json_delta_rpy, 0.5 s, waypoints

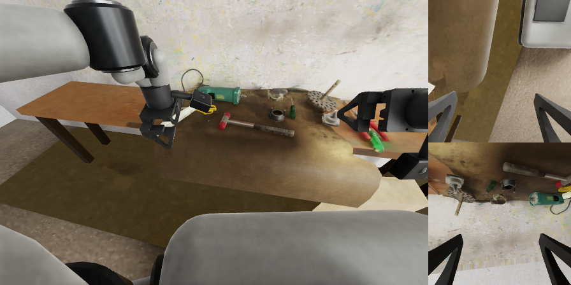R 322 -251 217, 79 1 -62, 0 100 2, 89. L 356 179 153, 3 0 -100, -100 1 -3, 89. Base. Camera 62 61 411, 70 2 -72, -1 -100 -3

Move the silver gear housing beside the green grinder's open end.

{"left": {"position": {"x": -0.2, "y": 0.0, "z": -0.2}}, "base": {"forward": 25.2, "left": -2.2, "turn_left": 1.0}}
